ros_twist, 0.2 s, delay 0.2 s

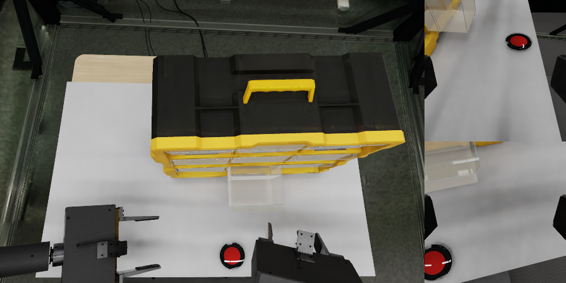R 356 -220 138, 45 -18 -87, -21 -97 9, 86. L 347 60 105, 7 -88 -47, -100 -8 -1, 86. Camera 395 -39 693, 27 -4 -96, -1 -100 4

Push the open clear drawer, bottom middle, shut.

right_twist: {linear: {x: -0.028, y: 0.090, z: -0.039}, angular: {x: 0.11, y: -0.19, z: 0.13}}
right_gripper: {position: 0.086}
left_twist: {linear: {x: 0.000, y: 0.000, z: 0.000}, angular: {x: 0.00, y: 0.00, z: 0.00}}
left_gripper: {position: 0.086}
